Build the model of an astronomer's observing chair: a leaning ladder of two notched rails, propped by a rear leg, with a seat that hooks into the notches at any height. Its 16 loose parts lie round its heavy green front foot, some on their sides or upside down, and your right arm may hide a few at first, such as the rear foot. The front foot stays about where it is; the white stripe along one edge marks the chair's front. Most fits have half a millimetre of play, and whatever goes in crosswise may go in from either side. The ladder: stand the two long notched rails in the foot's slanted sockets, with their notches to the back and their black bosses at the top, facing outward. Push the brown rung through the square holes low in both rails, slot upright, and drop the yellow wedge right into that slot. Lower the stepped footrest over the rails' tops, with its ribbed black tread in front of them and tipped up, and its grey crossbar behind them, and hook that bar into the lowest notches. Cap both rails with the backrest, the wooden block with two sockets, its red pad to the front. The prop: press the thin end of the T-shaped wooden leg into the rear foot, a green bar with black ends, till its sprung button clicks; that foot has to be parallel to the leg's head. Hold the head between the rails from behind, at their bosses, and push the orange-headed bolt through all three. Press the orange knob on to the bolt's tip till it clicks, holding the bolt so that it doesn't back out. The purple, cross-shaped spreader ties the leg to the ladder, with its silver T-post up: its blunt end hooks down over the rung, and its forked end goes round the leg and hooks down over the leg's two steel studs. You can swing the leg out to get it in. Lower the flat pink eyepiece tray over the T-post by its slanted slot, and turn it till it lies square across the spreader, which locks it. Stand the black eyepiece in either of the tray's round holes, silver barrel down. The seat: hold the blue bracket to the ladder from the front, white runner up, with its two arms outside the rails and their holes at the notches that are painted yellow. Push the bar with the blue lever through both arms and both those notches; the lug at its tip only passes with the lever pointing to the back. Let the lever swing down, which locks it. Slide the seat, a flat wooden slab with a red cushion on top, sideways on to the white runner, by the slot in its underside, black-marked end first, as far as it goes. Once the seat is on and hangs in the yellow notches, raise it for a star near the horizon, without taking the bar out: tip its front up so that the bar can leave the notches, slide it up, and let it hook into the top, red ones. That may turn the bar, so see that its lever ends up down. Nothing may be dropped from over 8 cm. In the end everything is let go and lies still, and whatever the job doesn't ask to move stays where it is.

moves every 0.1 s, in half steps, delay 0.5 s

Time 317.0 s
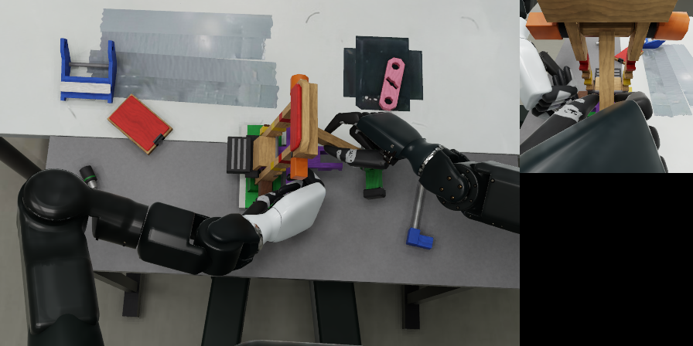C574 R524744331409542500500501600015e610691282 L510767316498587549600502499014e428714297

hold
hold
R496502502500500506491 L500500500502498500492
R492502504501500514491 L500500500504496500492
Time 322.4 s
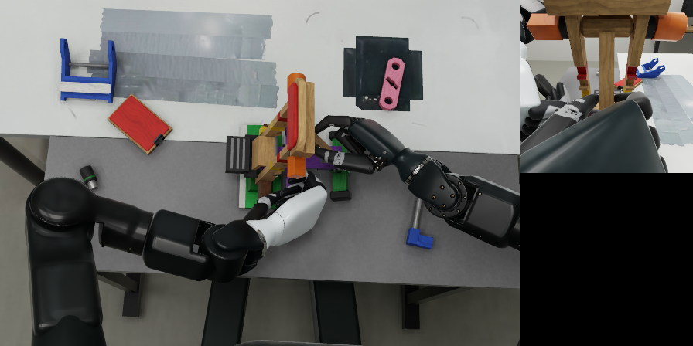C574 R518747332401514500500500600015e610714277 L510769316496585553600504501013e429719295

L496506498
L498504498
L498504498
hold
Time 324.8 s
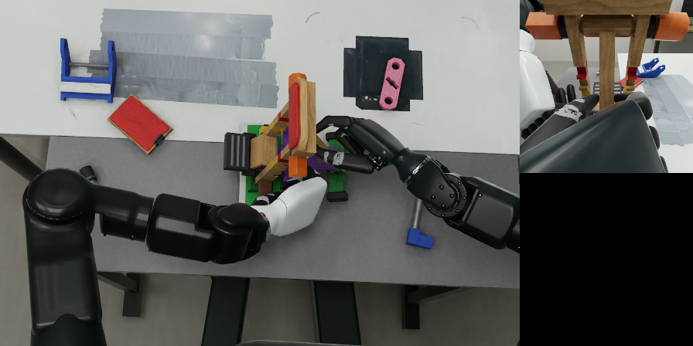C574 R518747332401514500500501600015e610716276 L509770316490592538600509503013e430715297

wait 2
R502500500500500496491 L510500499
R506498502500500492491 L514500499500504500492
R504496500500500494491 L512500499
R504498500500500494491 L510500499500500498492
R504498500500500494491 L512502499500500496492
L508506502502500492492
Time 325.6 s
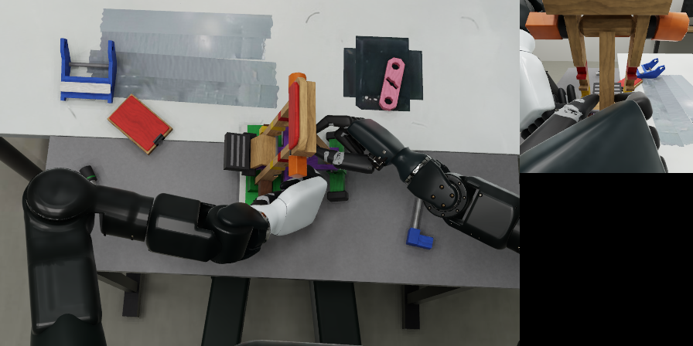C574 R518747332401514500500501600015e610716276 L509770316491592538600509503013e430714297

L502510500501498488492
R500500498 L498512496497498486492
R496500498500500504491 L496512492497500486492
L494508494498500492492
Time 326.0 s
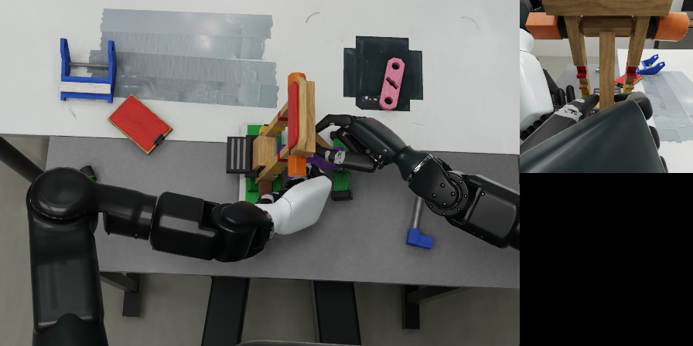C574 R518746332402518500500501600015e610714276 L511769316492592539600508501013e431715297

L494510492
L496508496
L496508496
L496508494
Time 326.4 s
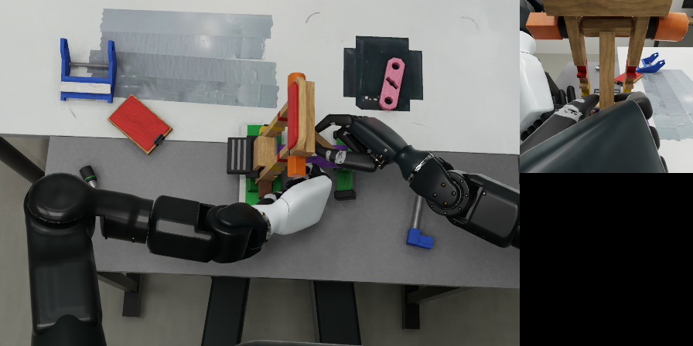C574 R519746332402519500500500600015e611714276 L513770317500591541600500501013e429717296

L496508494
L496506496
L496506496
L498504496
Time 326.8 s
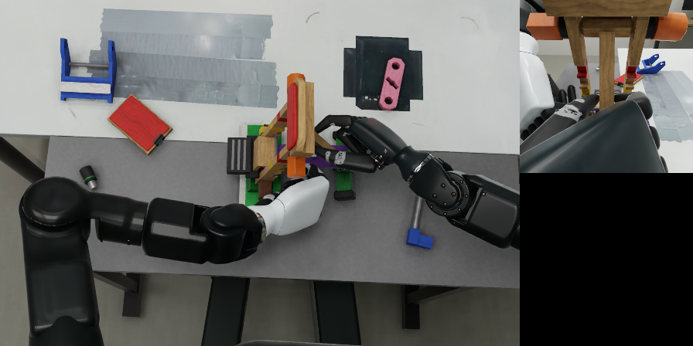C574 R519746332402518500500500600015e610714276 L513770317502591541600497500013e428718295

L498504496
L498504498
hold
hold
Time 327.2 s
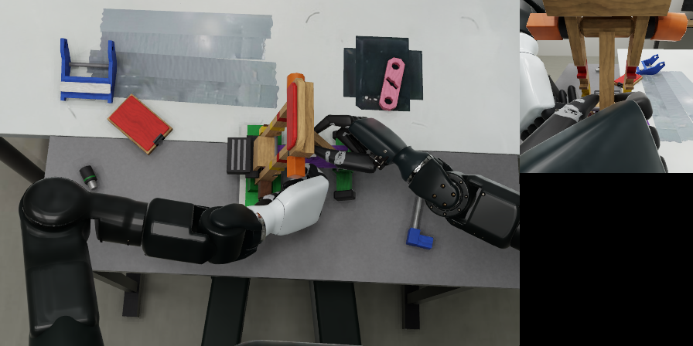C574 R518746332402518500500500600015e610714276 L512770316502591540600497501013e427719295

hold
R498500502 L494502496
R496498502500500504491 L488500495
L490500497
L494502498
hold
L502496502
L502496502
hold
L502496502
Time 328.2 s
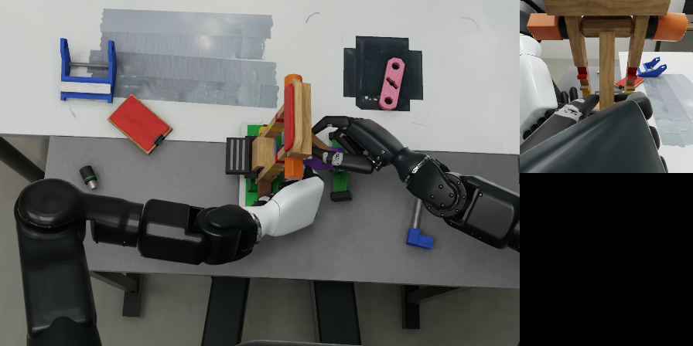C574 R517746331401516499500500600015e610715276 L510771316502592539600497502013e426719295

L502496502
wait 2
L502498500502500500516
L500498500502500500516
L500498500500500500509
R498500494 L502496504
R498500494 L502496504
R498502494 L502496504
R498502496 L500496504
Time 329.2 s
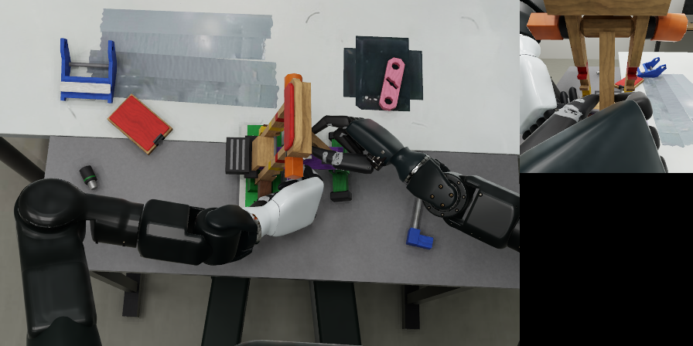C574 R518746332401516500500500600015e610715276 L510771316501592540600498501015e426719295

R498500496
R498500496
hold
hold
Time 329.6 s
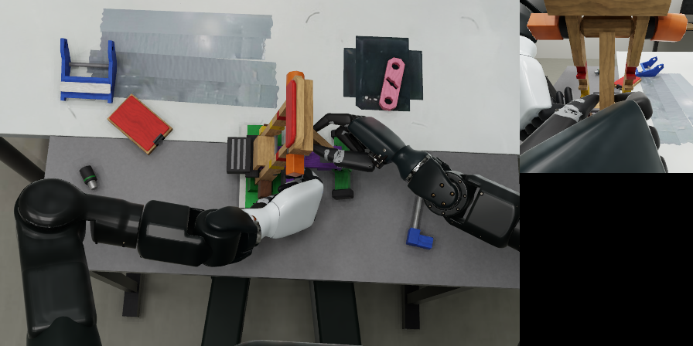C574 R518746332401516501501500600015e610715276 L510771315501592539600498501016e426719295

hold
R500500500
R498500502500500502491
R498500502500500504491
R496500500
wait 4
R500500500500500502521
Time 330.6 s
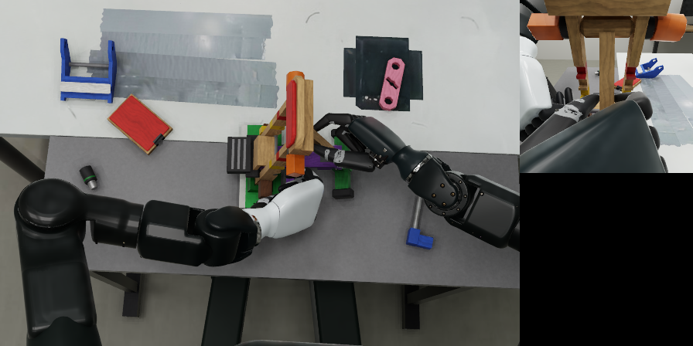C574 R518746332401515501501500600015e610715276 L510771315502592539600498501017e426719295

R500502500500500502521
R500502500500500502510
R504522498496500494500
R504522496496500494500
R504518498
R502510498
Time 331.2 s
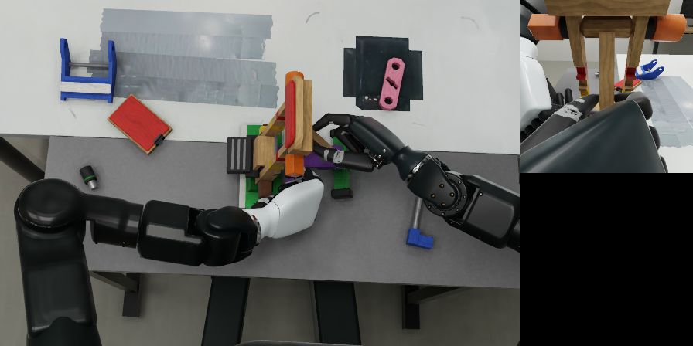C574 R517744333401512501501499600019e610716276 L510771315501592539600498501017e426719295

R502506498
R500504498
hold
hold
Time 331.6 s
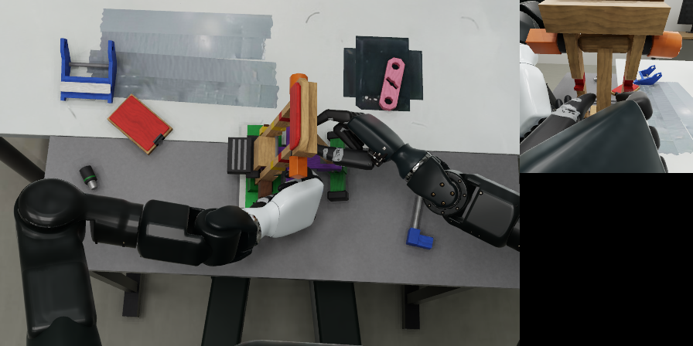C574 R517743333401512501501498600023e610716276 L510771315501592539600498501017e426719295

hold
R534496494502500496521 L501484472500498498500
R568492490506498494521 L501468442
R584498498524494471511 L491462434487488473500
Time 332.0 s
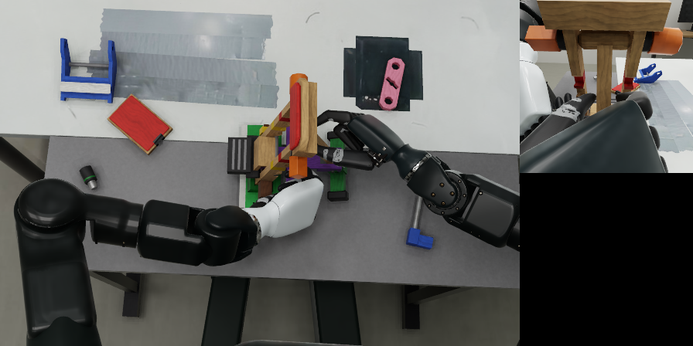C574 R517744333401512501501499600023e610716276 L510771315501592539600498501017e426719295

R580512506539490448500 L475464445475474451500
R565512515547488439500e525452489 L444478469467464446500
R555510521551486439500e516460493 L431488480465462444500e388586382
R545514520549486443500 L419492492465460444500e389584362
R537518520547486443500 L413502493463458444500
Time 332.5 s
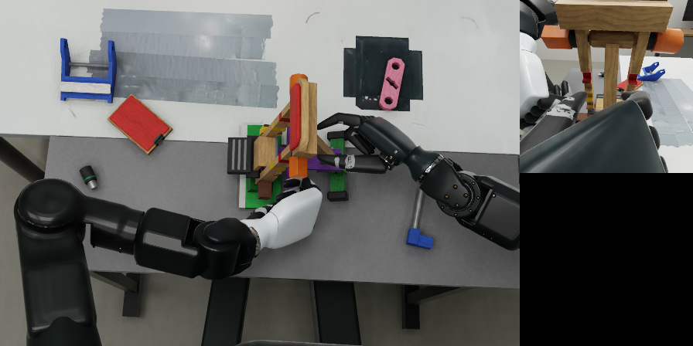C574 R524744331402518498497495600040e613713274 L510767309503592538600495504017e424720293

R531524518547484441500 L406506503463456446500
R525524519547482441500 L402504509465458446500e429534362
R521526519547482441500 L401502513467458448500e442532359
R519530521547482441500 L398506511465458448500
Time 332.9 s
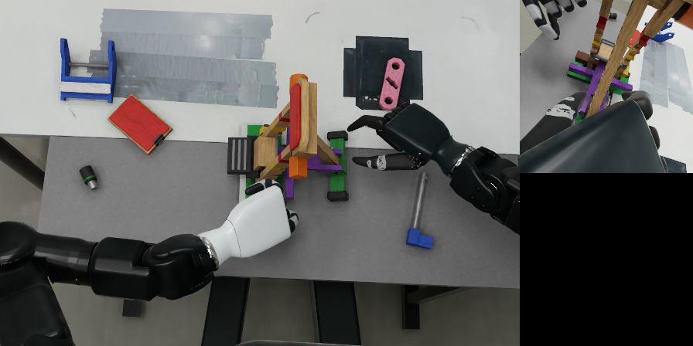C574 R536750333419558502479467592041e618705271 L502760304533591524588461528017e408730279

R515534521545482444500e483514515 L398504511467460448500
R513536521545482444500e483528513 L397502513469460448500e482516383
R511544521543484446500 L403502513472464455500e494520394
R511552519543484444500 L410502511474466457500
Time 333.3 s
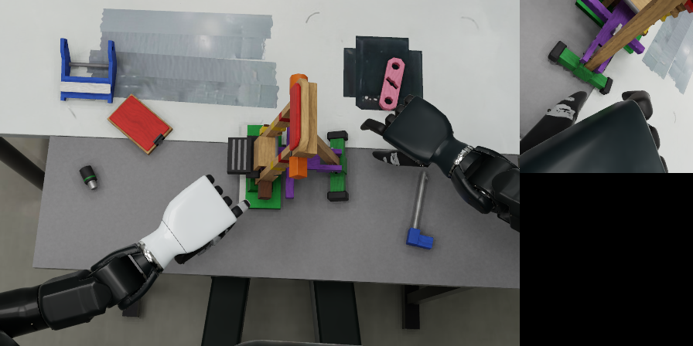C574 R544756337450584520451454574041e618699273 L486757305564575516555441559017e392738254

R509554524543484442500 L424500506480472465500
R509558528541484442500 L434500503482478471500
R509558528535486448500 L462500500491488484500
R507554528532488454500 L482502501498494498500e507508482
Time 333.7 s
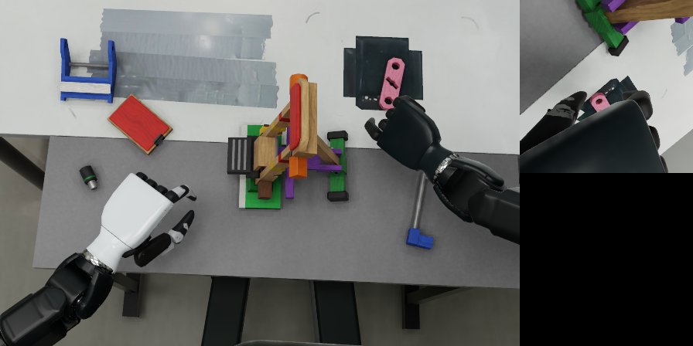C574 R550762343485587548423459550041e614701276 L468756307584551520514444582017e385740233

R504544534524490469500e472562497 Le509512487
R502542538515494479500e476560493
R503530522505500490500
R498516504
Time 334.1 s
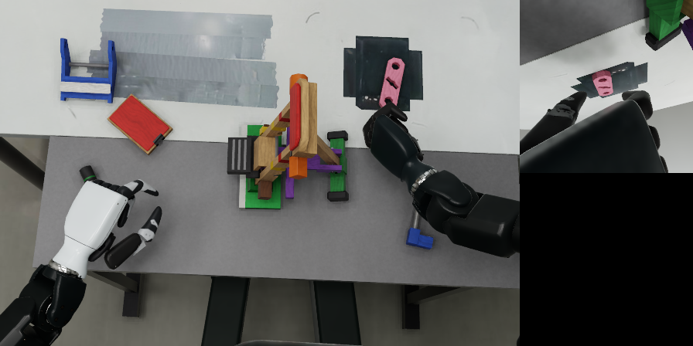C574 R553771349512566574406484530041e608709280 L455755309590533529487456589017e385742222

R492504498
R494500500
R496500500
hold
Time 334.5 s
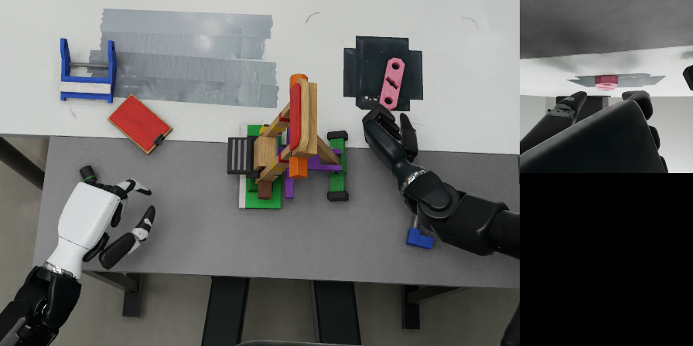C574 R555778356521549585403500524041e603718280 L453755309589533531485457589017e385742220

hold
hold
R501506510
R503510518
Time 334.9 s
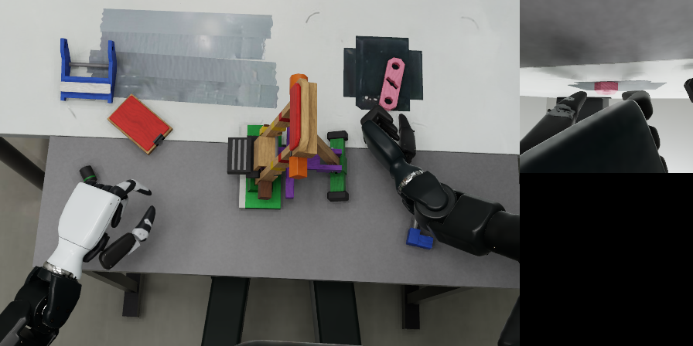C574 R555779356521549585403501524041e602720280 L454755309589533531485457589017e386743220

R505510520
R505508514498500502500e501528484
R503506512e503532480
R509512510
R509516510
R502510508
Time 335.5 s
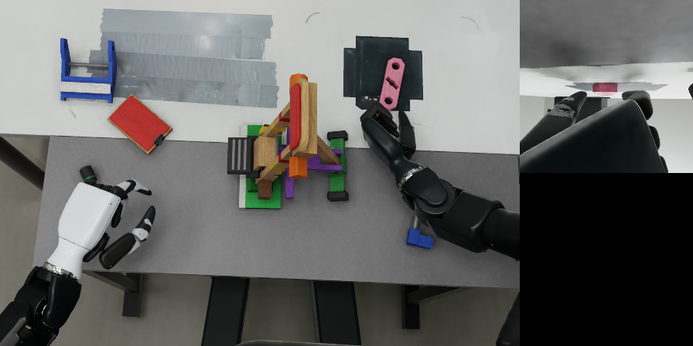C574 R555780358521549585403502523041e601721280 L454755309589533531485457589017e386743220

R500504508e497526484
R500504508e497530482
R504510500
R502510496
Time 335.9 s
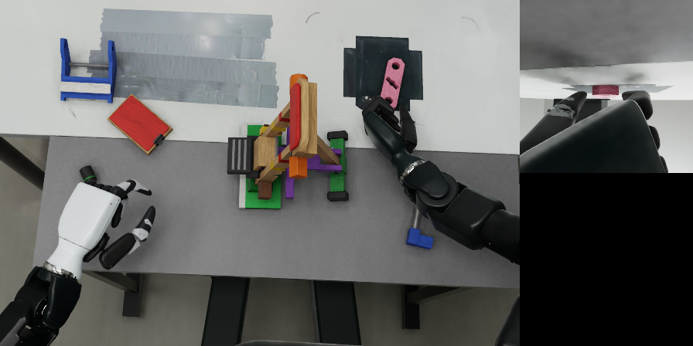C574 R556782361520549585403501522041e601725278 L454755309589533531485457589017e386743220

hold
hold
R500500500500500500460
R500500500500500500460
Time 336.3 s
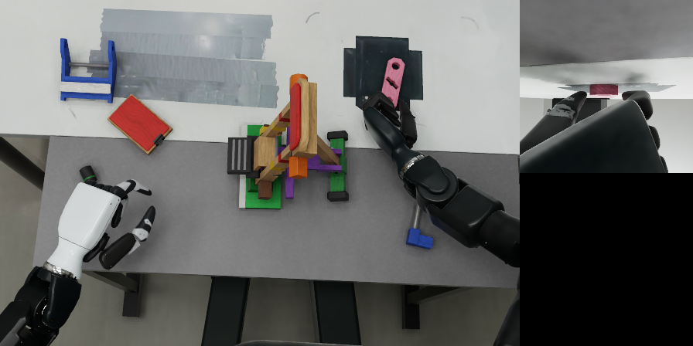C574 R556782363520549585403501523041e600729276 L454755309589533531485457589017e386743220

R500500500500500500476
R500500500500500500475
R500500500500500500475
hold
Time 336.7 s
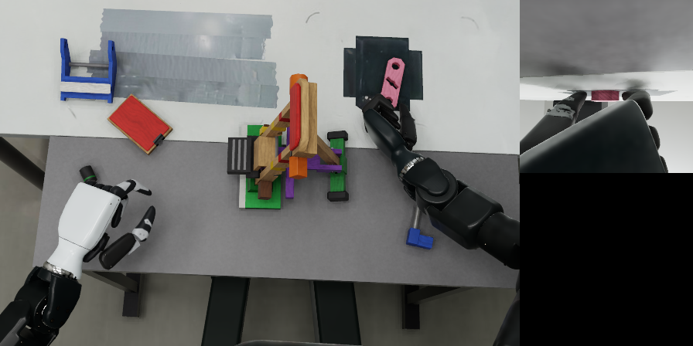C574 R556783362520550584403501523036e600729276 L454755309589533531485457589017e386743220

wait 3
R500462500
R502422498
R488404461502498500490
R480402425506496500490e561458473
R462426390502490500490e552476463
R459450376498492500490
R449460375498492502490
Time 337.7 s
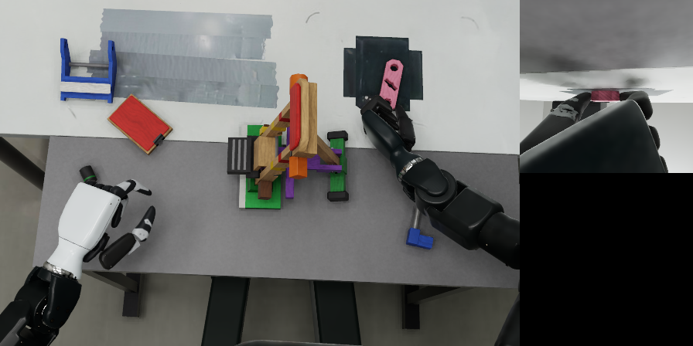C574 R555781361520551584402502522031e602728276 L454755309589533531485457589017e386743220

R437462375500490502490
R429472374498490502490
R421478374498490502490
R405486377498486504490
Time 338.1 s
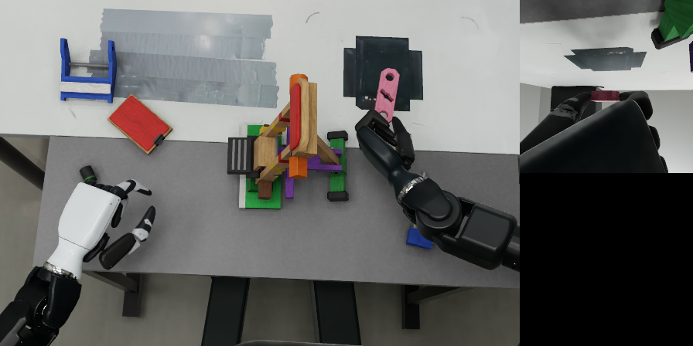C574 R549764346517549585402502519031e611721272 L454755309589533531485457589017e386743220

R394492381496484504490
R390508422496482504490e402558535
R386520456496480506490e404540537
R429516516500488502490
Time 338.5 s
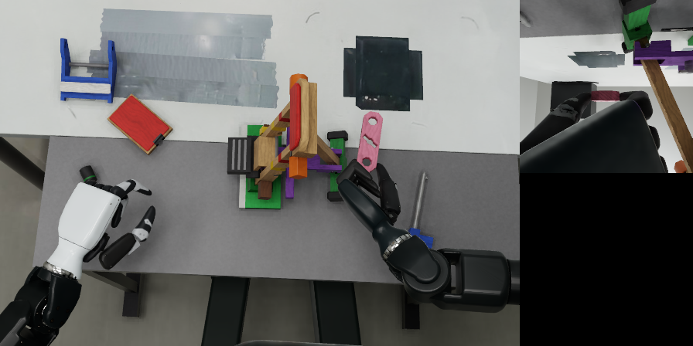C574 R539756322515548586401502516031e610724270 L454755309589533531485457589017e386743220

R467506556500494502490
R497498548
R507494524
R502498504
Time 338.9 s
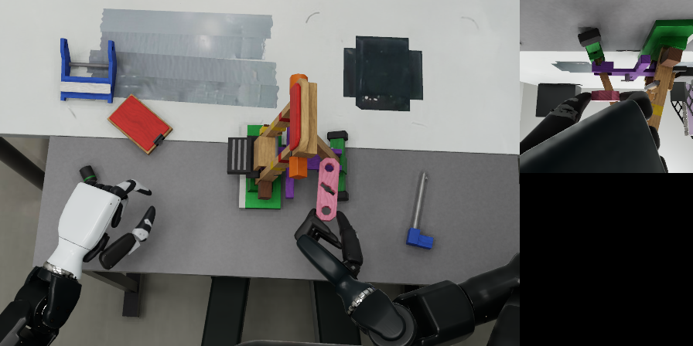C574 R521756304507550586400502507031e597735274 L454755309589533531485457589017e386743220

hold
hold
hold
hold
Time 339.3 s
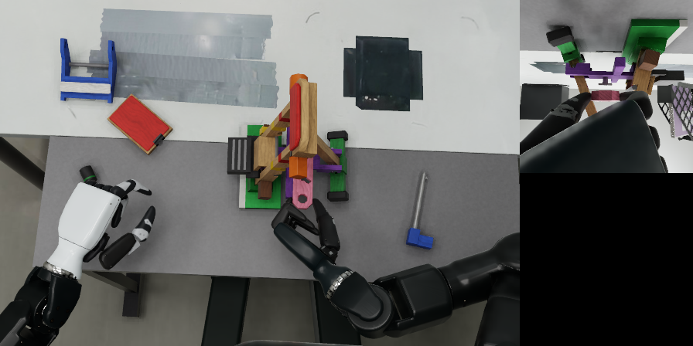C574 R514758310503549587400502503031e592733279 L454755309589533531485457589017e386743220

hold
R501500516
R500500532500502500490
R504498544
R502498544502504500490
